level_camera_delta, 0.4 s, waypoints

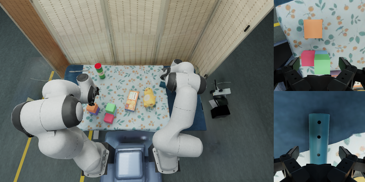R 344 1252 736, 1 100 -1, -29 -1 -96, 85. L -314 1064 466, 0 100 0, 27 0 96, 85. Camera 1340, 1 89 45, 100 -1 0

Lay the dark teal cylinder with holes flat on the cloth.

R499531504502501501500 L500500500500500500501
